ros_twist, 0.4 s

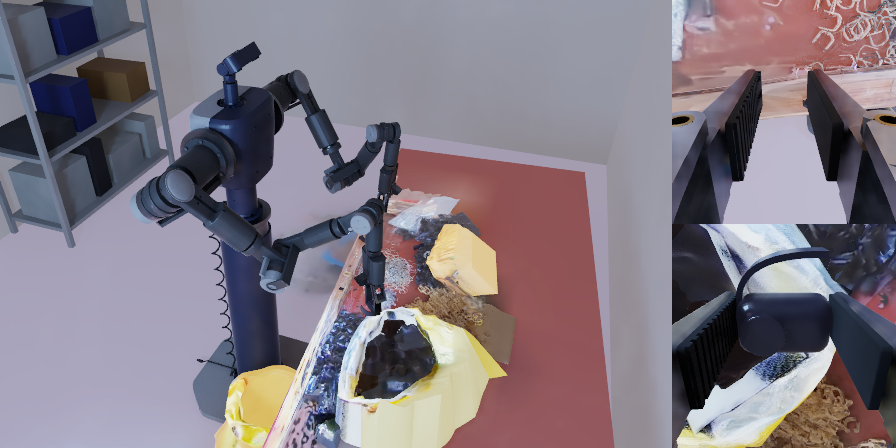R 526 -204 130, 3 -3 -100, -67 74 -4, 47. L 411 276 144, -10 6 -99, -8 -100 -5, 25. Camera 879 -1470 1319, -29 77 -56, 94 35 0

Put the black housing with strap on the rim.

right_twist: {linear: {x: -0.326, y: 0.123, z: -0.189}, angular: {x: 0.05, y: 0.07, z: 1.20}}
right_gripper: {position: 0.041}
left_twist: {linear: {x: 0.000, y: 0.000, z: 0.000}, angular: {x: 0.00, y: 0.00, z: 0.00}}
left_gripper: {position: 0.027}
